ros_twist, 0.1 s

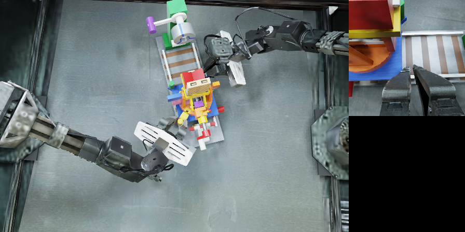R 168 -62 53, -22 73 -65, 95 30 1, 2. L 22 -3 86, 64 -36 -68, -48 -88 1, 13. Camera -184 7 948, 25 1 -97, 5 -100 1

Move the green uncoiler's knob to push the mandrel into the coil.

right_twist: {linear: {x: 0.000, y: 0.000, z: 0.000}, angular: {x: 0.00, y: 0.00, z: 0.00}}
right_gripper: {position: 0.002}
left_twist: {linear: {x: 0.012, y: -0.004, z: 0.002}, angular: {x: 0.00, y: 0.00, z: 0.00}}
left_gripper: {position: 0.010}
